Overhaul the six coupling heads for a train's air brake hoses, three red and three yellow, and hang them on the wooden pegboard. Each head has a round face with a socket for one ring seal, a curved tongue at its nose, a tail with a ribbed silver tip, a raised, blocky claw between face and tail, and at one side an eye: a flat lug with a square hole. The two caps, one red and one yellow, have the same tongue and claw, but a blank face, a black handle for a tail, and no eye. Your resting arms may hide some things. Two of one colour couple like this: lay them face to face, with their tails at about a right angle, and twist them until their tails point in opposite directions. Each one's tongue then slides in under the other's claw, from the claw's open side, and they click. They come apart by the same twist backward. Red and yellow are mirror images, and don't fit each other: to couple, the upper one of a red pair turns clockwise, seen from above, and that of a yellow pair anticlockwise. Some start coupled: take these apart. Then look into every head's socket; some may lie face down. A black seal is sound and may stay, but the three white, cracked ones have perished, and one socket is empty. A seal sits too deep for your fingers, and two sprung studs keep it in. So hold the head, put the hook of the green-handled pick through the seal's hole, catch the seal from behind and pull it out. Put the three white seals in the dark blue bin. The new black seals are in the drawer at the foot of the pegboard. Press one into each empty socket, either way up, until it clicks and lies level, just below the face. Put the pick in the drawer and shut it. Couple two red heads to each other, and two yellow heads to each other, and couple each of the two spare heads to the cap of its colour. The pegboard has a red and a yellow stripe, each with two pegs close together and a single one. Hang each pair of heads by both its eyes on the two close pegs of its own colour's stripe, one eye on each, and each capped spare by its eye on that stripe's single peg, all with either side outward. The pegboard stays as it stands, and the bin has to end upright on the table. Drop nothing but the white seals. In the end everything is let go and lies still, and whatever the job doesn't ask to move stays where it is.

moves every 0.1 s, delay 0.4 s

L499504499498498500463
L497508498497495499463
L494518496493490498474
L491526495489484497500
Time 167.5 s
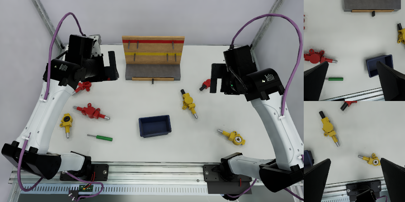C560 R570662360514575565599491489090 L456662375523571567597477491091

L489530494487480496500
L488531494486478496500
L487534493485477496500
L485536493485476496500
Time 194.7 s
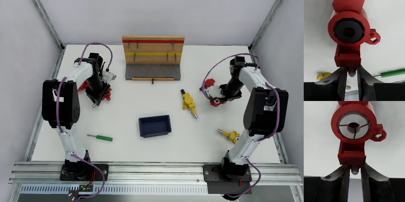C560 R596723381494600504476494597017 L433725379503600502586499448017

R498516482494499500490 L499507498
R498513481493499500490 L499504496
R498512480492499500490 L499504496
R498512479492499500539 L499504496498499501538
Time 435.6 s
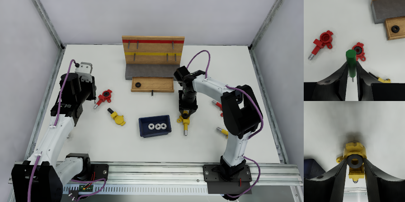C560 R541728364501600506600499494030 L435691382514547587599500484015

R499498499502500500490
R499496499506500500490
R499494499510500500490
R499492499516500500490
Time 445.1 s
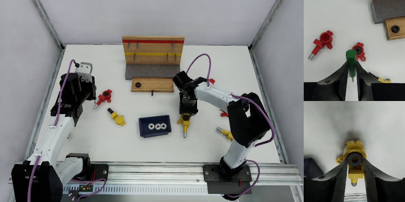C560 R541727362504599514599497490027 L435691382514547587599500484015

R497485493495498504490
R497486496497498504490
R497486498498498503490
R497486499498499503490
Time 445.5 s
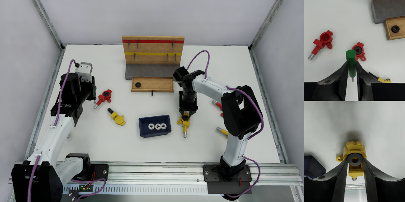C560 R541727361503600502600497492027 L435691382514547587599500484015

R497487500499499503490
R498491501
R500494500
R500496500
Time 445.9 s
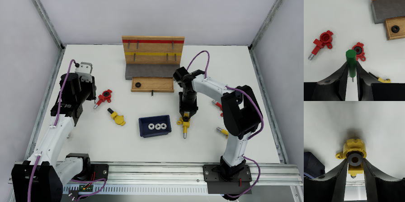C560 R541726360502600499600498493027 L435691382514547587599500484015

R499496501
R499497502
R499497502
R499497503
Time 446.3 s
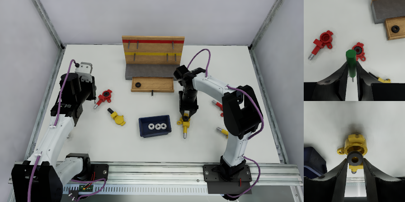C560 R540724359501600497600499493027 L435691382514547587599500484015

R499497502
R499498502
hold
hold
hold
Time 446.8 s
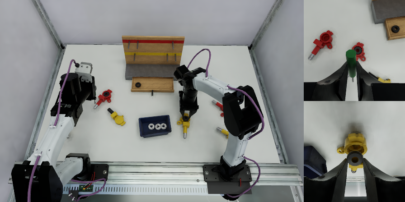C560 R540724359500600498600500493027 L435691382514547587599500484015

hold
R500501501503501499490
R500501501505501499490
R501501501510502499490
R503503498513503498490
R504507494515504496490
R504508496516505496490
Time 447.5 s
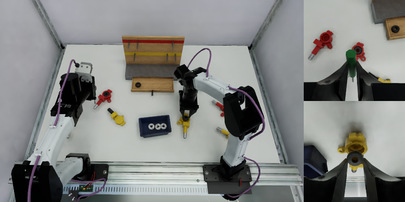C560 R540723360499600500600501493027 L435691382514547587599500484015

R504509499518505496490
R504509502519506496490
R504510503517506496490
R504510504515506496490
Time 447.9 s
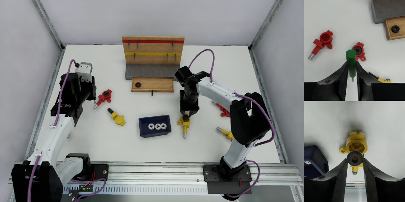C560 R540721359500599515600502492027 L435691382514547587599500484015

R504512505510505496490
R505514504506504497490
R504514502503503497490
R504514500501502497490
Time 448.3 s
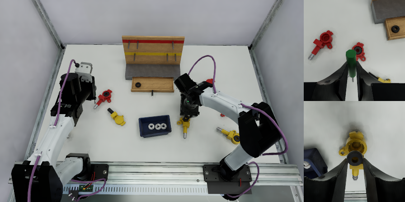C560 R540722359502595531599502489027 L435691382514547587599500484015

R505513498500502497490
R505513497500501497490
R505513496499501497490
R506513496499501496490
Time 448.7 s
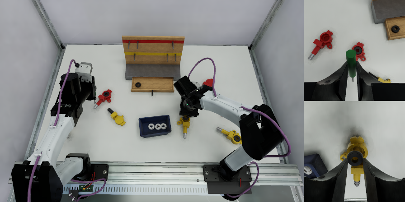C560 R540722360502593535599502487027 L435691382514547587599500484015

R506512496499501497490
R505511496499501497490
R503509497
R501505499
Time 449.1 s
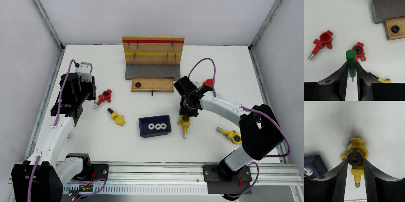C560 R540723361502593536599503487027 L435691382514547587599500484015

R500503500
R501503499
R501502499
hold
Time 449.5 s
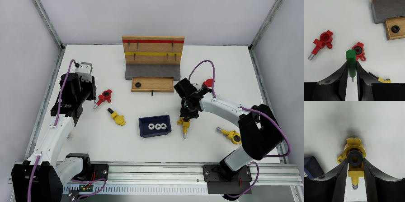C560 R541725360505593536599501486027 L435691382514547587599500484015

hold
hold
hold
hold
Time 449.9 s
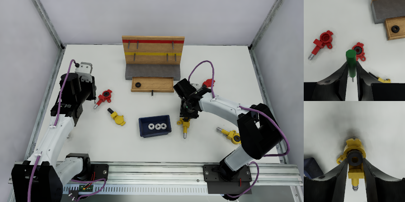C560 R541725360505593536599500486015 L435691382514547587599500484015

R500500499497501500500
R501500499495502501500
R502500500490504502500
R501497500486506504500
R500495502482508506500
R500495500481508506500
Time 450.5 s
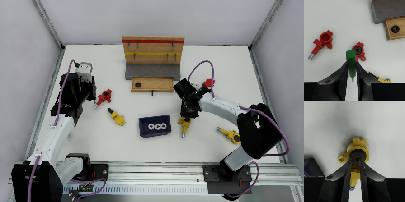C560 R541726359506594535599499486014 L435691382514547587599500484015

R499494498480508507500
R499494496480508507500
R498493495483507507500
R498492494485506506500
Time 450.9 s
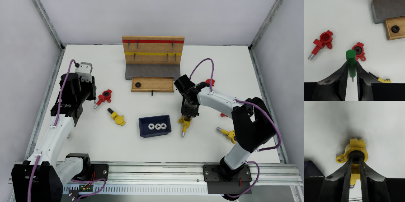C560 R543727361506598521598498479014 L435691382514547587599500484015

R497492494490503505500
R496491495493502504500
R495491497496501504500
R495491499498501503500
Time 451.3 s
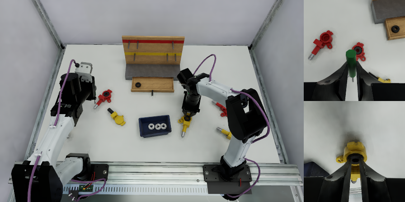C560 R544728361504600505596498472014 L435691382514547587599500484015

R495491501499501503500
R495491502499501503500
R496493502499501503500
R498496500
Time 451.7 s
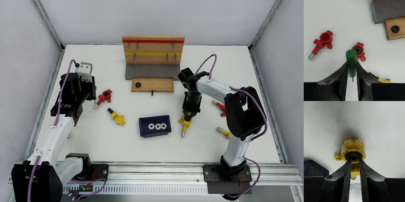C560 R544728359503600500596497472014 L435691382514547587599500484015

hold
hold
hold
hold
